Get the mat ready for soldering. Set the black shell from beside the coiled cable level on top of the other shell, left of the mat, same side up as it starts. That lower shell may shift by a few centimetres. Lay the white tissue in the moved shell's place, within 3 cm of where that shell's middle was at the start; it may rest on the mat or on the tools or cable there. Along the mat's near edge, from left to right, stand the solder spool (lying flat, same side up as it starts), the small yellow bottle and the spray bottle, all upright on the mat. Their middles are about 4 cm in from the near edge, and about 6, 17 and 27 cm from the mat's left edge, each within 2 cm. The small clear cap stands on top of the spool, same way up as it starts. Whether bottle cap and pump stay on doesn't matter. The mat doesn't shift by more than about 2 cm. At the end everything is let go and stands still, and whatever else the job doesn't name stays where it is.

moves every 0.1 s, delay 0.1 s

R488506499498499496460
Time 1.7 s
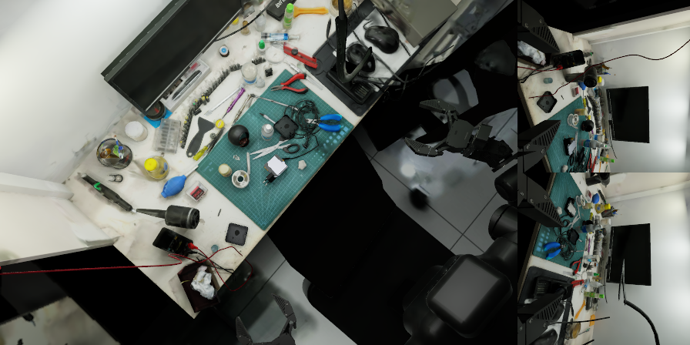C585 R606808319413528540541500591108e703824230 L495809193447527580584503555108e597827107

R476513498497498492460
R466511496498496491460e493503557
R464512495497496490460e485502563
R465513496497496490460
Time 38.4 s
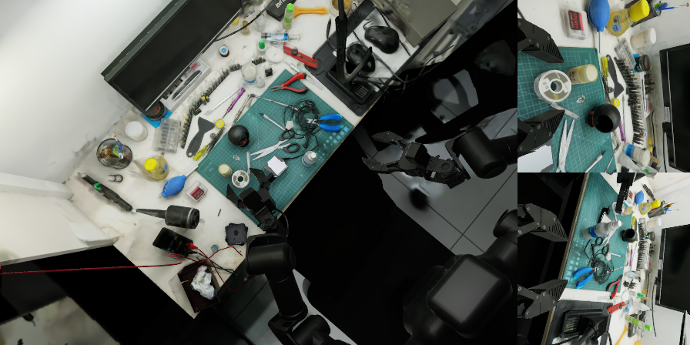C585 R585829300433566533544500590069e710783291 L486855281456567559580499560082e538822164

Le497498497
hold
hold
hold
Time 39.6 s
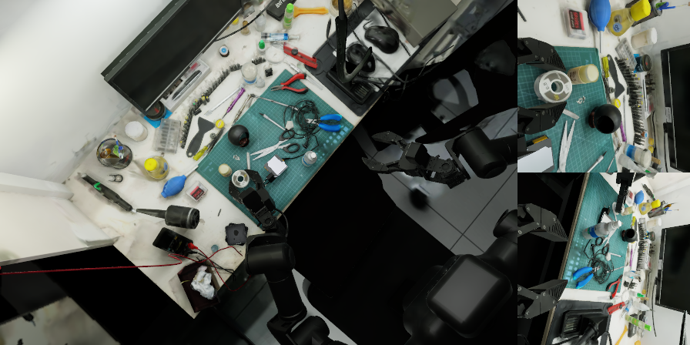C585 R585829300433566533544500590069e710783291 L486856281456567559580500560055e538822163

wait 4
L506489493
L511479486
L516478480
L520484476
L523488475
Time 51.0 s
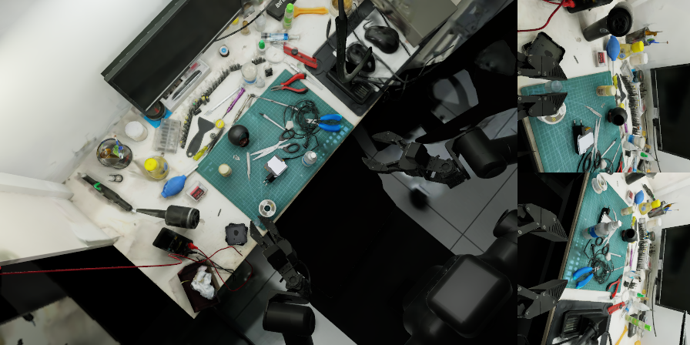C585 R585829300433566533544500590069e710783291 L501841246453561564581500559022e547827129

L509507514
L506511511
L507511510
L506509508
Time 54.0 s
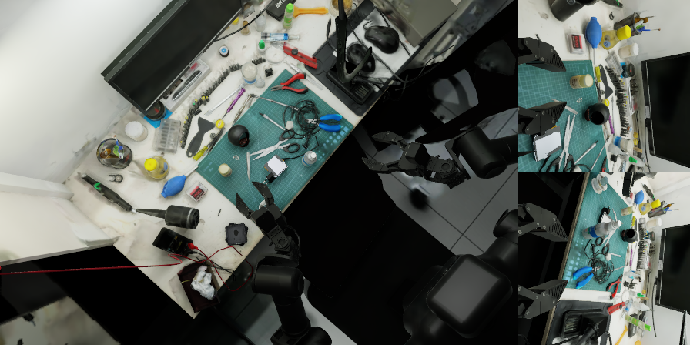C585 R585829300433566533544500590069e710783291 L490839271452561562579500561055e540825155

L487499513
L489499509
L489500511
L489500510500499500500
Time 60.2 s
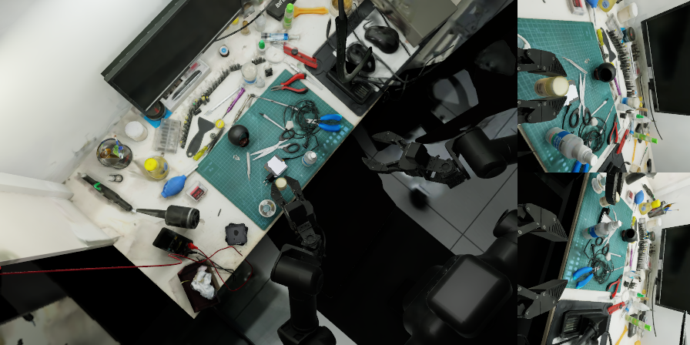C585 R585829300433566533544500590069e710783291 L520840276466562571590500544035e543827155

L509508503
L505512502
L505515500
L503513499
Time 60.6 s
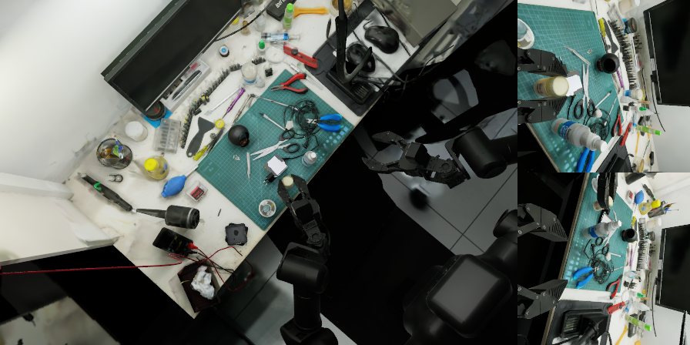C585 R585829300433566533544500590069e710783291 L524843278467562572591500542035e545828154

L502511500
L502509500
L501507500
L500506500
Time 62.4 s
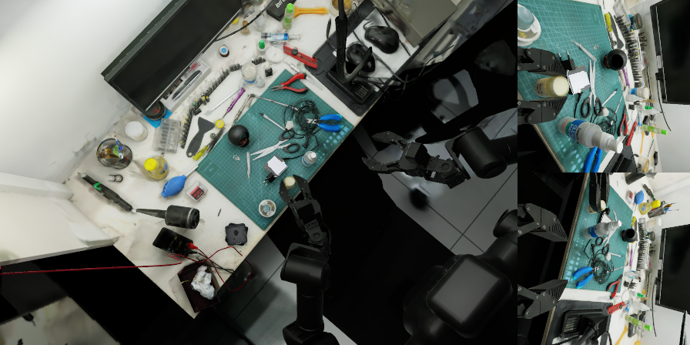C585 R585829300433566533544500590069e710783291 L526850278467562572591500542043e546829151

L501496501501500500510
L505487492
L510479482
L513477477
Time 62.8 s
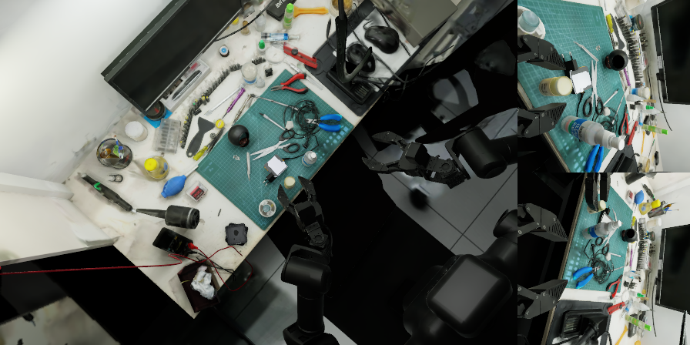C585 R585829300433566533544500590069e710783291 L528848275468562571591500542059e547830149

L516479476
L517481478
L511486486
L511490489
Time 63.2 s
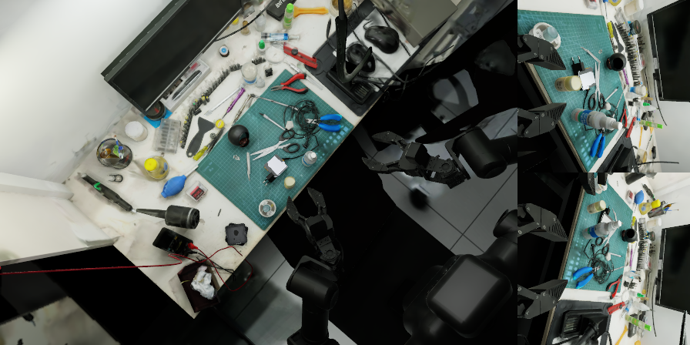C585 R585829300433566533544500590069e710783291 L534841266467562571591500542060e550831145

L513492489
L513493490
L510494492e497498493
L508495493e494496493
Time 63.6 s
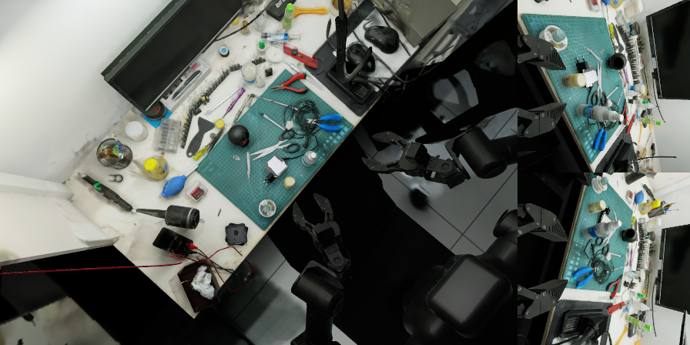C585 R585829300433566533544500590069e710783291 L538838262467562572591500542060e552832143

L506496495
L506496496
L506496496
L506496496
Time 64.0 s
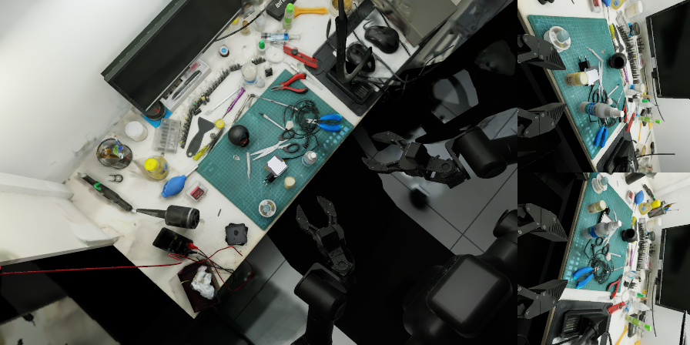C585 R585829300433566533544500590069e710783291 L541837259467562572591500542060e551831141

L504496496
L504497497e496497497
L502498498e495497497
L501498500
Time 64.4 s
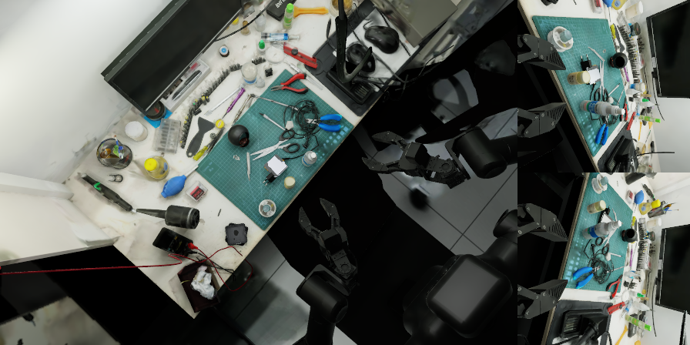C585 R585829300433566533544500590069e710783291 L542837258467562571591500542060e551831139

L500497501
L500497501
L500498500
hold
hold
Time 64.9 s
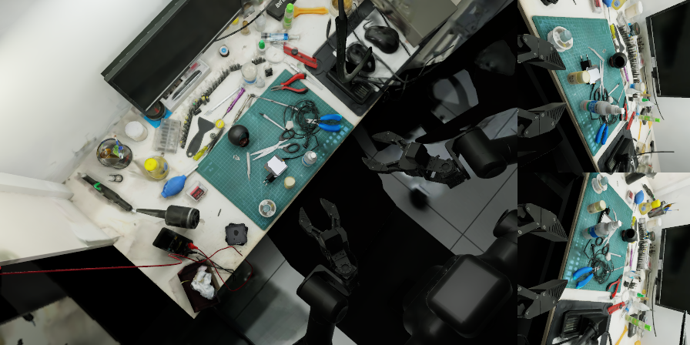C585 R585829300433566533544500590069e710783291 L543836258467562572591500542060e550831139

hold
hold
hold
hold
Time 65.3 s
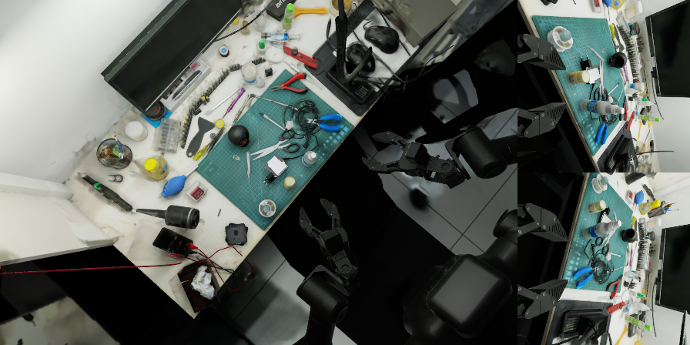C585 R585829300433566533544500590069e710783291 L543836258467561572591500542060e550831139

hold
hold
hold
hold
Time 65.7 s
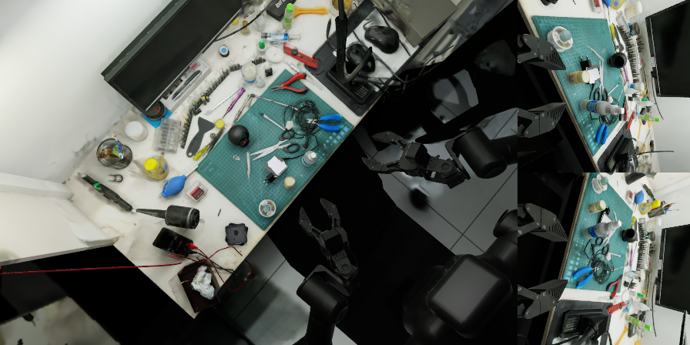C585 R585829300433566533544500590069e710783291 L543836258467561572591500542060e550831139

hold
hold
hold
hold
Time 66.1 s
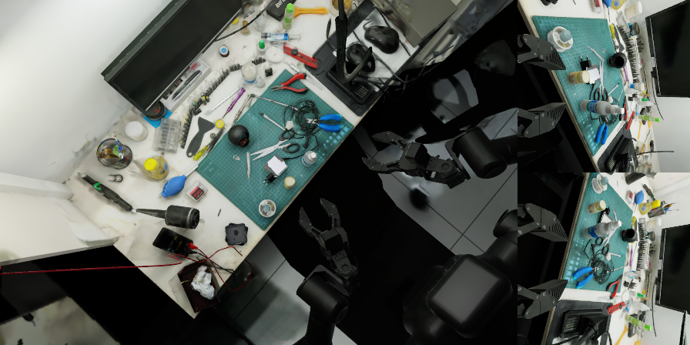C585 R585829300433566533544500590069e710783291 L543836258467561572591500542060e550831139

done
